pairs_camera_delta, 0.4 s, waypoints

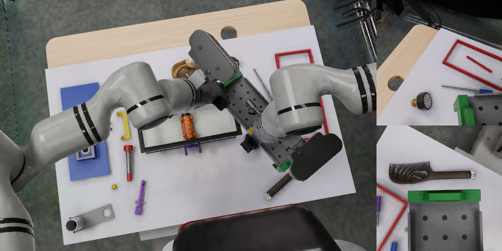R 149 29 785, 2 18 98, -76 64 -10, 3. L 72 -79 781, 42 -14 90, 61 78 -16, 15. Camera 984, 0 -18 -98

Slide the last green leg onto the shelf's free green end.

R: position x=-1 y=+1 z=+0 rotation rx=-0.2 ry=-0.2 rz=+0.0 grip=-3 | L: position x=-30 y=+13 z=-20 rotation rx=+0.3 ry=-0.2 rz=-0.6 grip=-1
